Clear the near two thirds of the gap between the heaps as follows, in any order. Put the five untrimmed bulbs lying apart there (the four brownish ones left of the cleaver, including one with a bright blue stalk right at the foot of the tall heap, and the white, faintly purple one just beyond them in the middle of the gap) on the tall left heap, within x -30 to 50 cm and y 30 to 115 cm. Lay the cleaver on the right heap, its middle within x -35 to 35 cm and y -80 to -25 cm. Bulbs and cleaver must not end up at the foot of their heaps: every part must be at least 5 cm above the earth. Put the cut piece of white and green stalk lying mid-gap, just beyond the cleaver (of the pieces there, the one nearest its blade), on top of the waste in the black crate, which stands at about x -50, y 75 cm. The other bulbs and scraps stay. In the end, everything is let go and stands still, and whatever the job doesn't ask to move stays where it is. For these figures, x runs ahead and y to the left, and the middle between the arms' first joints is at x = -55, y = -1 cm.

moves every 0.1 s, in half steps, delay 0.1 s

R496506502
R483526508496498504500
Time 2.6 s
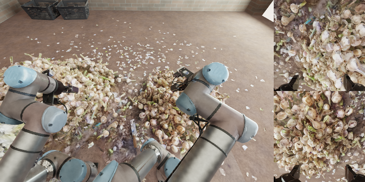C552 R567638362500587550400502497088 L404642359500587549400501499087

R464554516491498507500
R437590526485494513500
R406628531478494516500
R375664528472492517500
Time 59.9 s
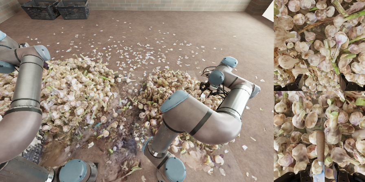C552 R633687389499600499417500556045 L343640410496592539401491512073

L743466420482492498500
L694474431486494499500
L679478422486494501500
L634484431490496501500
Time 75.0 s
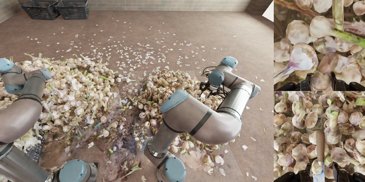C552 R633687389499600499417500556045 L300680411476589539414500448040

L500506500
hold
hold
hold
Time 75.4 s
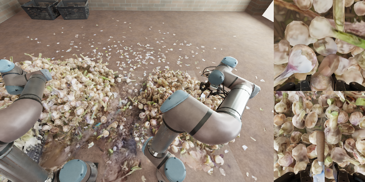C552 R633687389499600499417500556045 L300681411476589539414500448040

L500498500500500500515
L500498500500500500515
L500498500500500500515
L500498500500500500515
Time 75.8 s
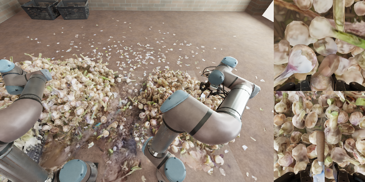C552 R633687389499600499417500556045 L300681411476589539414500448040

L500498500500500500515
hold
hold
hold
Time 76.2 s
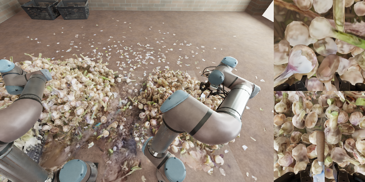C552 R633687389499600499417500556045 L300681411476589539414500448055

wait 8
L500466502
L498404502
L500372500
L500386498
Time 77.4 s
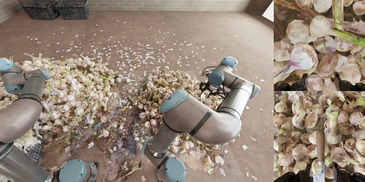C552 R633687389499600499417500556045 L300677411476589539414500448055

L500418498
L500452498
L500476498
L500488498
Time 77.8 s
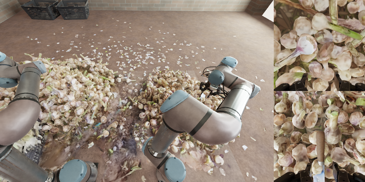C552 R633687389499600499417500556045 L300666411476589539414500448055

L500494498
hold
hold
hold
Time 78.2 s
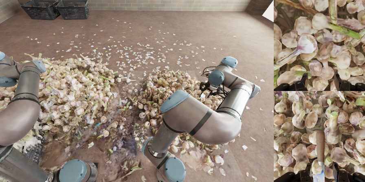C552 R633687389499600499417500556045 L300665411476589539414500448055

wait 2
L504500498
L522490496500494496500
L547478491501488492500
L580462484501482488500
L613448473500474482500
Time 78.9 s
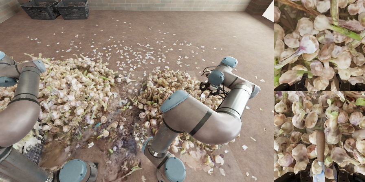C552 R633687389499600499417500556045 L302663410476589539415501447055

L641436460500468478500
L664426444500462476500
L680422428499456474500
L690420411499452472500
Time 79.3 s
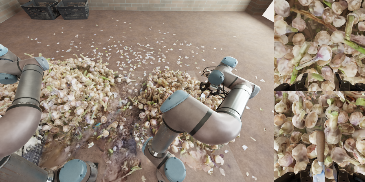C552 R633687389499600499417500556045 L317655406479591537423508437055

L693424395497450472500
L691430381497448474500
L682436370497446474500
L669446360496446478500
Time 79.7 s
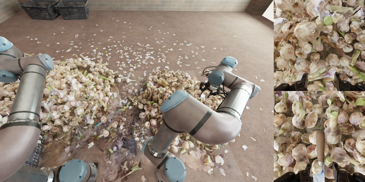C552 R633687389499600499417500556045 L341645394483593532439516422055

L651456358496448479500
L633464361496452481500
L612474371496456483500
L590482384495462487500
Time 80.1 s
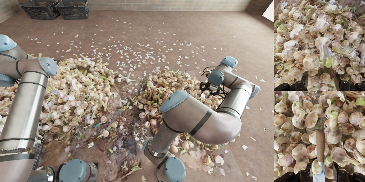C552 R633687389499600499417500556045 L360639378485595528459519411055

L570488405495468489500
L549494429497478494500
L531498453496486496500
L517500474498492498500
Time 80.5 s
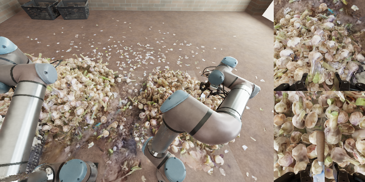C552 R633687389499600499417500556045 L369637366486596524473520406055

L509502487
L505502494
L502504498
hold
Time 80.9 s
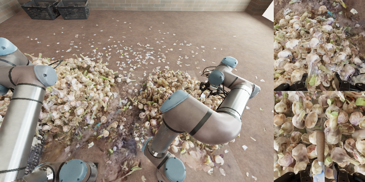C552 R633687389499600499417500556045 L370637363486596524475520405055

hold
hold
hold
hold
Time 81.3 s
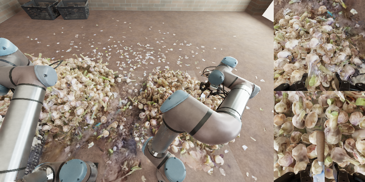C552 R633687389499600499417500556045 L370637363486596523475519405055

L502502500
L512510505500498498500
L525522511500494496500
L541538516501490494500
L558556520501484490500
L576574522499480488500
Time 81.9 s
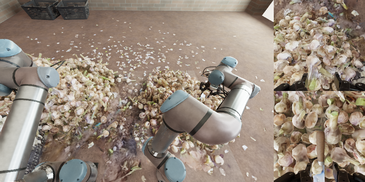C552 R633687389499600499417500556045 L373640364487596523478519404055

L594590524499476486500
L610606521498472484500
L623618516498468482500
L634630509496464481500
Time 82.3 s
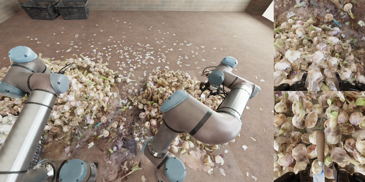C552 R633687389499600499417500556045 L383650367490597521488520403055

L643640498496462481500
L648650487494460481500
L651656475492458481500
L651660461490456483500
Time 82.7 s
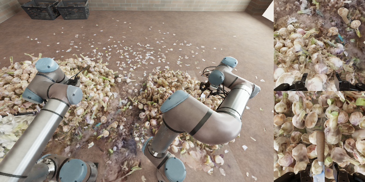C552 R633687389499600499417500556045 L400667368494598518505518402055

L646662448490454483500
L639662436487454485500
L630660425487454487500
L619658415487454489500
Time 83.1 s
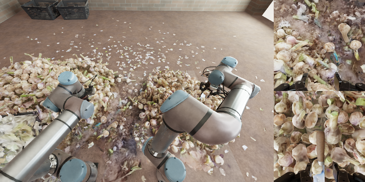C552 R633687389499600499417500556045 L418686362498599513524513404055

L608652408487454493500
L594644405486456495500
L580636402488458495500
L566626404488460497500
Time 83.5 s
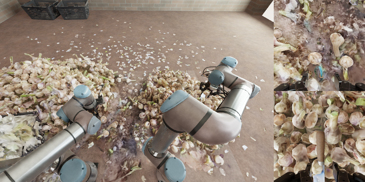C552 R633687389499600499417500556045 L432705352500600507543507410055

L554614407490464497500
L543602414490468499500
L532588423492472499500
L523574434492476499500
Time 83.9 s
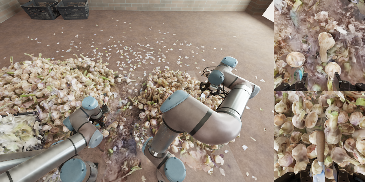C552 R633687389499600499417500556045 L439719341500600503556502417055

L517558447494480499500
L512540461496486500500
L507526475498490500500
L503514486
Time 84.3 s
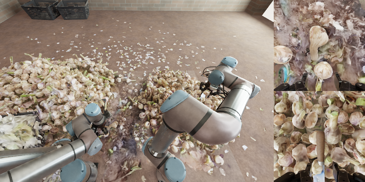C552 R633687389499600499417500556045 L441727334500600500563500422055

L503506492
L502502496
hold
hold
